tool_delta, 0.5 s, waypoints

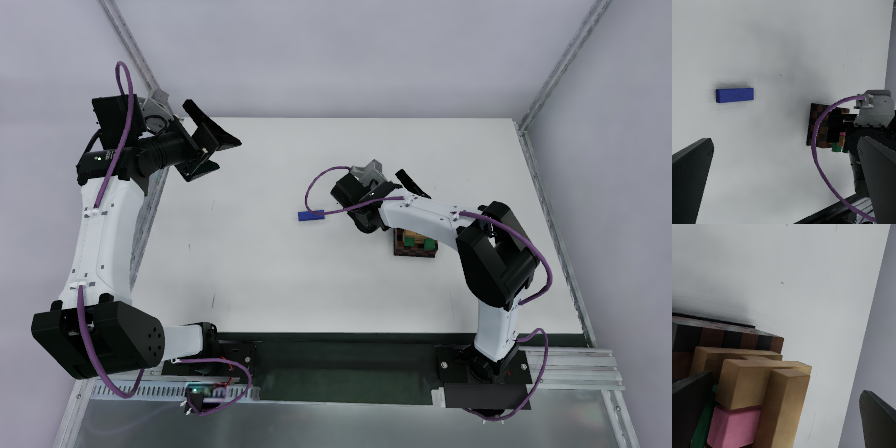R 187 735 454, 57 49 66, 59 -80 8, 92. L -240 553 475, 44 51 74, 69 -72 9, 92. Camera 852, -1 88 48, 100 1 0

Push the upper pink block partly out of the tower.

R501497475500505494500 L500500500500500500500
